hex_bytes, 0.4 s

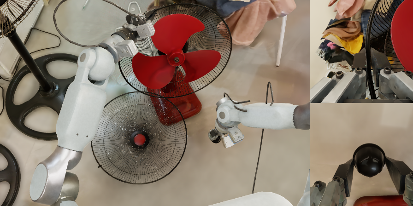R 273 1327 433, -1 100 2, -90 0 -43, 46. L -3 812 704, 55 19 82, 41 79 -46, 8. Camera 1433, 0 91 41, 100 0 0

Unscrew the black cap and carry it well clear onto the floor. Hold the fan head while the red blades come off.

82A7E5A1B7FD82981BFFF800800800800800800FFF
